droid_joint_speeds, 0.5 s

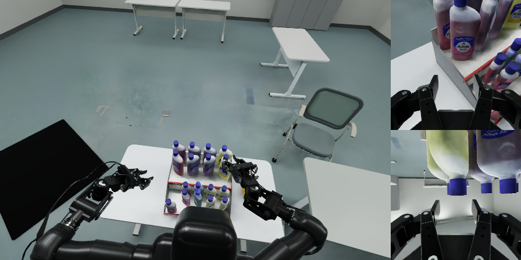R joints 82 -50 9 111 -69 4 -39, 509 -158 364, 89 29 -34, -30 95 4, 54. L joints -58 90 -20 -106 91 -22 -27, 384 284 308, 61 -50 -61, -62 -79 3, 55. Camera -42 8 1223, 65 4 -76, 9 -100 3

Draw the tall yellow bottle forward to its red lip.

[0.02, 0.02, -0.03, 0.01, -0.04, 0.00, -0.01, 0.38, -0.01, 0.01, -0.01, -0.01, 0.05, -0.01, -0.02, 0.38]
